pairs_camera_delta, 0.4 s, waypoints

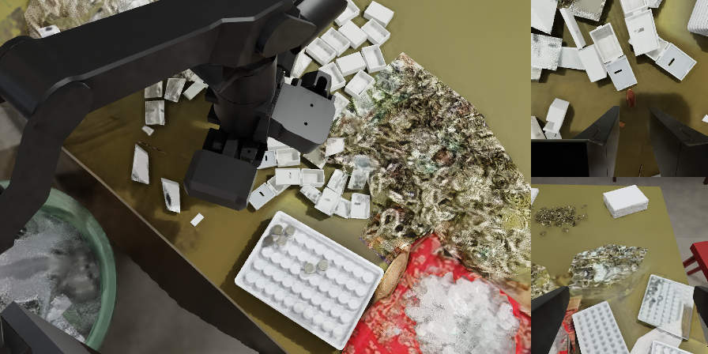R 319 169 413, 54 -28 79, 73 62 -28, 86. L -24 -34 749, -2 39 92, -30 88 -37, 19. Camera 731, 0 -37 -93

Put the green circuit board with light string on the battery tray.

R: position x=+0 y=+0 z=+0 | L: position x=-7 y=+14 z=+35 rotation rx=+0.2 ry=-3.5 rz=-8.5 grip=+2
